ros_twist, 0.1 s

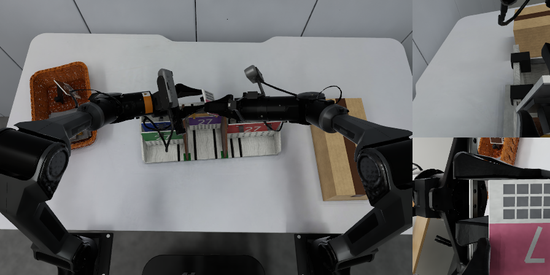R 335 -25 216, 17 92 -35, 31 -39 -87, 71. L 360 13 216, 30 -91 -30, -94 -23 -24, 32. Camera -5 3 877, 37 -1 -93, 0 -100 1

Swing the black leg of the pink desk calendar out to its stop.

right_twist: {linear: {x: 0.005, y: -0.002, z: 0.001}, angular: {x: 0.02, y: -0.01, z: -0.02}}
right_gripper: {position: 0.031}
left_twist: {linear: {x: 0.017, y: -0.001, z: -0.010}, angular: {x: 0.10, y: -0.08, z: 0.15}}
left_gripper: {position: 0.000}
